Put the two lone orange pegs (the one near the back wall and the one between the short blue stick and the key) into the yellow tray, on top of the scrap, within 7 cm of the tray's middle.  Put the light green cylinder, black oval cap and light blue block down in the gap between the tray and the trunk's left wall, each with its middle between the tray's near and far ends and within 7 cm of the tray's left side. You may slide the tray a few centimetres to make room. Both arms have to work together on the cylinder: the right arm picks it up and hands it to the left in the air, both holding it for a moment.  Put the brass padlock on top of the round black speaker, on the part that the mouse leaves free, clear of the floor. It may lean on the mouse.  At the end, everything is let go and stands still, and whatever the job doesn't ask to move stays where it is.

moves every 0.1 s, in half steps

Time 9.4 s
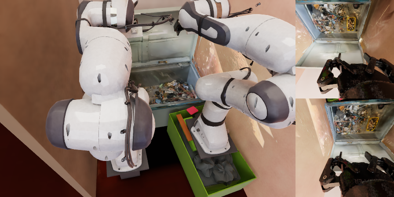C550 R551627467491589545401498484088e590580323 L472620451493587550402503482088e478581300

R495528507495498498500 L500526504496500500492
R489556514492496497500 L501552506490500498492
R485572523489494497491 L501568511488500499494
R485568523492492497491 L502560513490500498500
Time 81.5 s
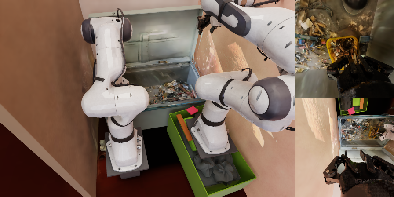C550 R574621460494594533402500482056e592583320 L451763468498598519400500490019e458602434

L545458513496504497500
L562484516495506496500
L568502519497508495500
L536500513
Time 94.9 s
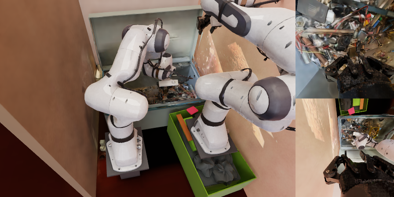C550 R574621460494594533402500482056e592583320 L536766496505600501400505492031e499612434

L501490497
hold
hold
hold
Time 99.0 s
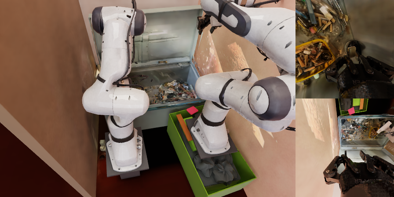C550 R574621460494594533402500482056e592583320 L456759432499595469483469406031e473589428

L478534475
L480532474
L482530482
L490526489
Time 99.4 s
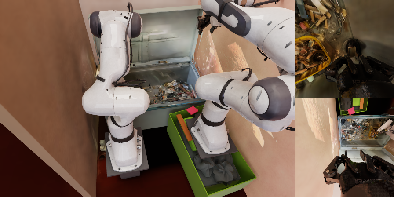C550 R574621460494594533402500482056e592583320 L452765428499595469483470406031e468595432

L489534483
L491534491
L499524503
L502522504
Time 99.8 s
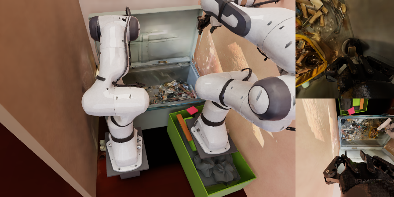C550 R574621460494594533402500482056e592583320 L451771426499595469483470406031e466601434

L500518500
L497516499
L498514501
L498516501
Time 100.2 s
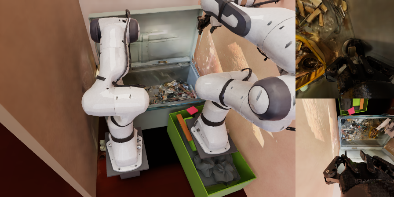C550 R574621460494594533402500482056e592583320 L451774426499595469483470406031e465604436

L498514501
L498510501
L498506501500500500514
L498504501500500500508
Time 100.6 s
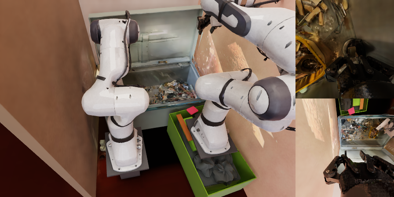C550 R574621460494594533402500482056e592583320 L451775426499595470483470406035e465606436

L498504501500500500508
L498502496
L498504496
L498504496
L498504496
L498504496
L498504496
L498504496
L498504496
L498504496
L500480500
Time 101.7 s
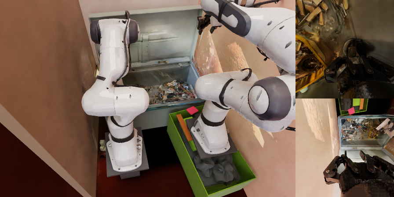C550 R574621460494594533402500482056e592583320 L451775426499595470483470406038e465605436

L502456504
L509418518
L515400530
L525398536
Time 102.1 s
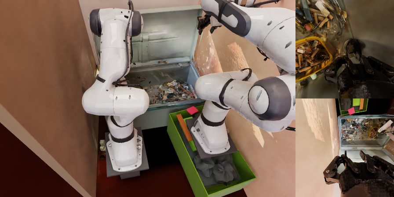C550 R574621460494594533402500482056e592583320 L454759431499595470482470406038e471590428

L528404537501500502500
L533412542506500504500
L539414545512500505500
L543418545513500504500
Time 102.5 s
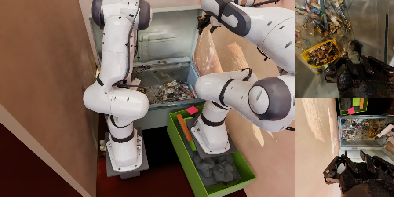C550 R574621460494594533402500482056e592583320 L460743440497597475483475405038e478575415

L545420544512500505500
L532436537509500504500
L526450529506500504500
L510478511
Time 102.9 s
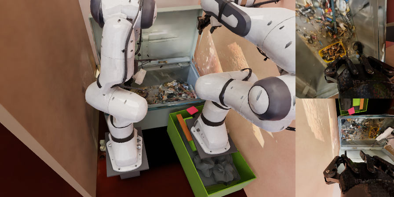C550 R574621460494594533402500482056e592583320 L468729449495598483483482403038e482566402

L501492502
L496500497
hold
hold
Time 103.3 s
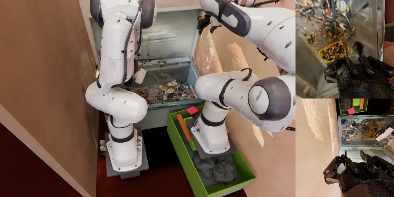C550 R574621460494594533402500482056e592583320 L468728449495598483483482403038e482566402

hold
hold
hold
hold
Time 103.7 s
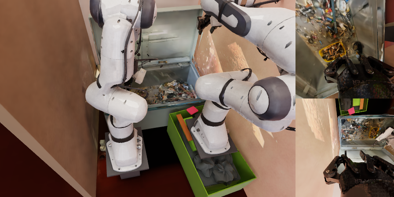C550 R574621460494594533402500482056e592583320 L468728449495598483483482403038e482566402

hold
hold
hold
hold
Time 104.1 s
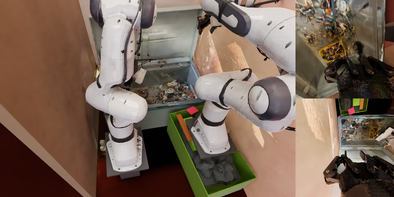C550 R574621460494594533402500482056e592583320 L468728449495598483483482403038e482566402

hold
hold
hold
hold
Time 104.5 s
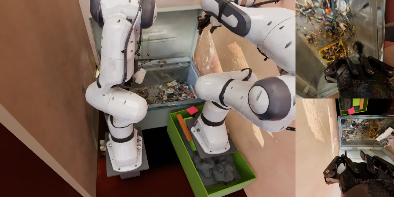C550 R574621460494594533402500482056e592583320 L468728449495598483483482403038e482566402

done
